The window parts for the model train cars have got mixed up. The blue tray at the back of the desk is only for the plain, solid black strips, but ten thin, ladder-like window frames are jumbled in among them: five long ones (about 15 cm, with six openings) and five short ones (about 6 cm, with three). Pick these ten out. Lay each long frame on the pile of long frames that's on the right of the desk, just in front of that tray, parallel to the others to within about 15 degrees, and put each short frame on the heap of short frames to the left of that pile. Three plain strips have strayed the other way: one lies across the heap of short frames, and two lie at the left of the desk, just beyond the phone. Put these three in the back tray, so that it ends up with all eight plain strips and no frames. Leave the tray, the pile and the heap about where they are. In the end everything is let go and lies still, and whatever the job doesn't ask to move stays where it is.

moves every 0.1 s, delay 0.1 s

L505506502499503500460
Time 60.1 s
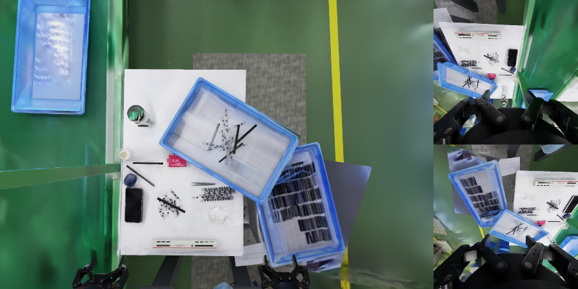C588 R550724170502588548400501502088 L413722171501586551400501500088

L509512504498506500460
L519526509496515500460
L525534512494522501460
L532543515492533502466
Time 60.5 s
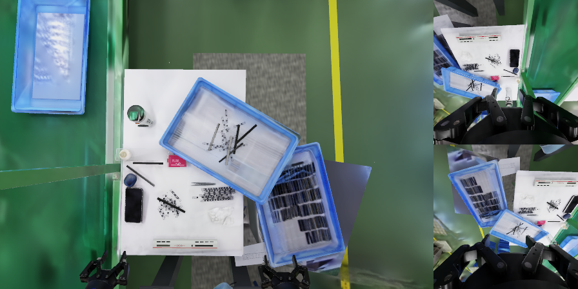C588 R550724170502588548400501502088 L418728172506587548401501511051

L534544515490538504477
L534546515490542505491
L533544515490543507500
L531542514491544508500
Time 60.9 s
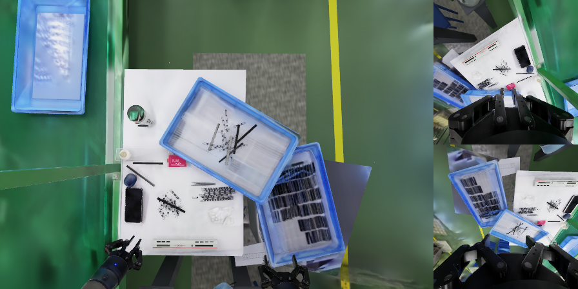C588 R550724170502588548400501502088 L430744178521593530417500555022

L531541514492545509500
L531541514494545510500
L531541514495545511500
L530542514497545512500
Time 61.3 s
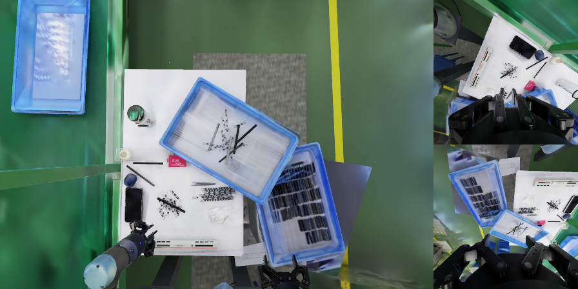C588 R550724170502588548400501502088 L441759183521597509459500591022

L531543515498544512500
L531544516500541511500
L532543517501538510500
L528539514501530508500
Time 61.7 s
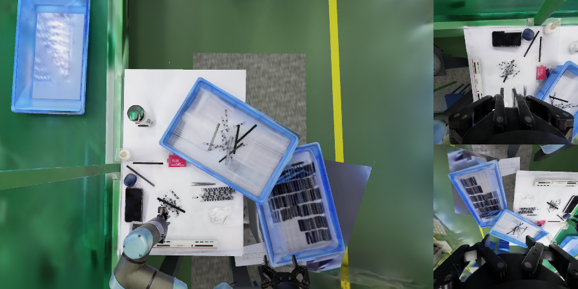C588 R550724170502588548400501502088 L452774188508600499512500599022

L525535512501524506500
L518525509501515504500
L513518507501510503500
L506509503501504501500
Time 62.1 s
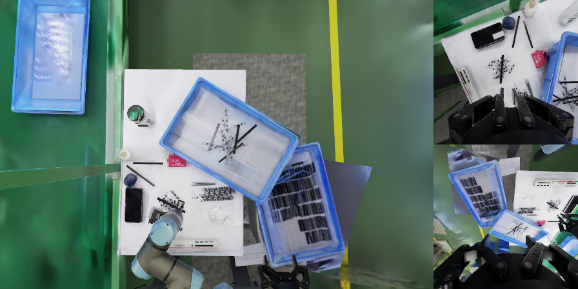C588 R550724170502588548400501502088 L460785192501600499539500592022

L502504501
hold
hold
hold
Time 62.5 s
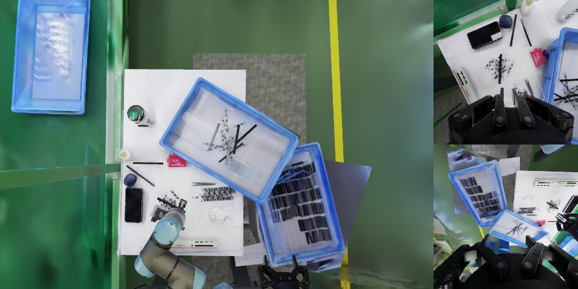C588 R550724170502588548400501502088 L461787193500600500541500591022

hold
L500505497
L499512494
L498528487500501500500
L498538482500502500500
L498551481500503500500
L498556483500503500500
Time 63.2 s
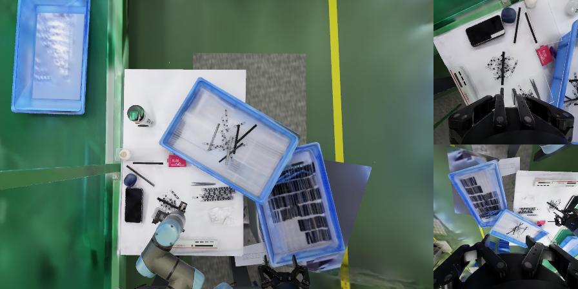C588 R550724170502588548400501502088 L460797188500600500542500591022

L498553489
L499545493499502501500
L500530498
L500522498
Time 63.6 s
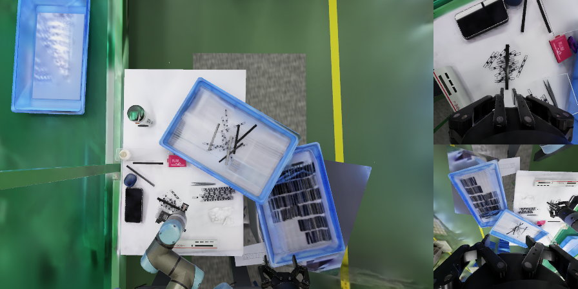C588 R550724170502588548400501502088 L460814184500600500545500589022

L500510499
L500505499
hold
hold
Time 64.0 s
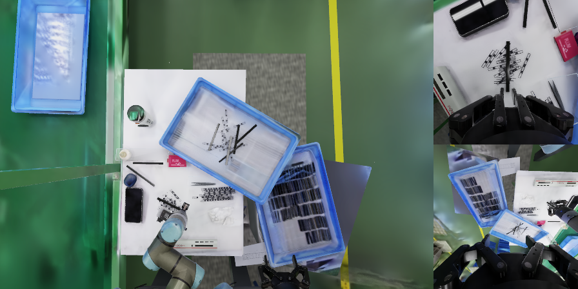C588 R550724170502588548400501502088 L460818184500600500545500589022

L500506500
L500511500
L500516500
L500517500
L500514500
L500511499
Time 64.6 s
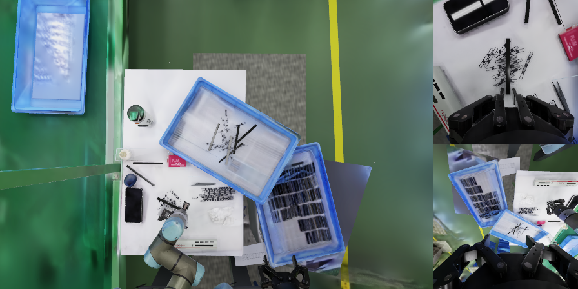C588 R550724170502588548400501502088 L460823184500600500545500589022

L500506499
L500505499
L500502500
hold
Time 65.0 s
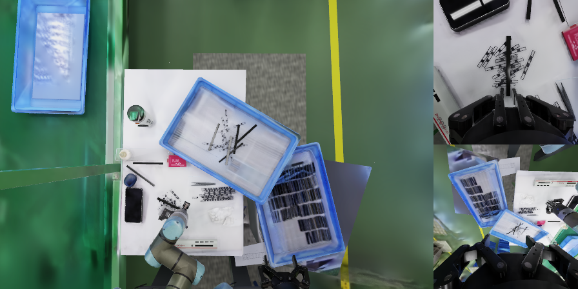C588 R550724170502588548400501502088 L460825184500600500545500589022

hold
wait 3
L500501500500500500478
L500500500500500500478
L500500500500500500480
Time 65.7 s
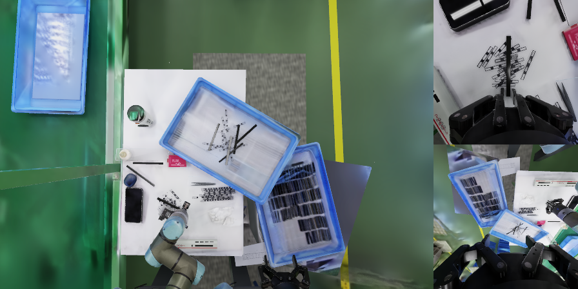C588 R550724170502588548400501502088 L460825184500600500545501589015

L500500500500500500491
L500494500500500500491
L500489500500499500491
L502475502
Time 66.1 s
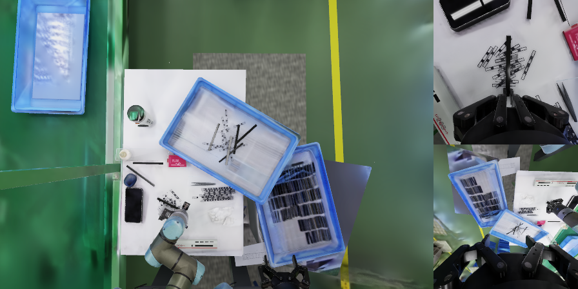C588 R550724170502588548400501502088 L460825184500600499545501589010

L503466505
L507459510
L509461514
L509471514
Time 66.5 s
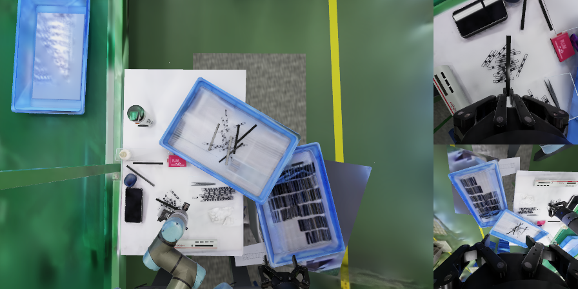C588 R550724170502588548400501502088 L461813186499600499544501590010

L507480511
L503491505
L502496502
hold
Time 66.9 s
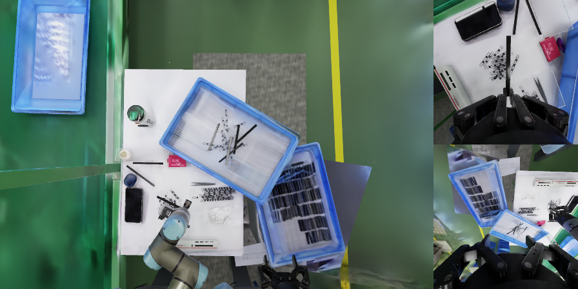C588 R550724170502588548400501502088 L463807189500600499544501590010

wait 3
L500493505500503500491
L501486509500506500491
L503481526500515500491
L505482540500522500491
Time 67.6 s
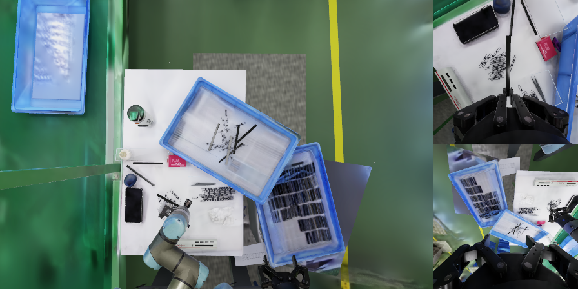C588 R550724170502588548400501502088 L464804191500600499549501587010

L507487555500532500491
L507491559500537500491
L507496560500542500491
L507498559500543500491
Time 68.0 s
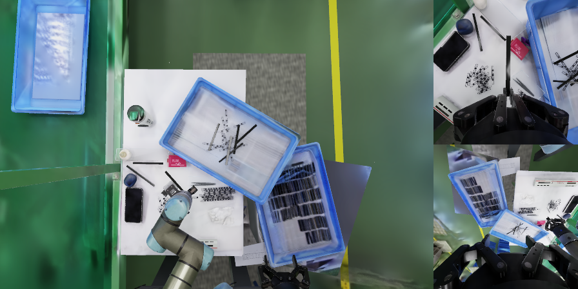C588 R550724170502588548400501502088 L466799210500600500579500562010

L507501558500544500491
L507501558500544500491
L507502558499544500491
L508502559499543500491
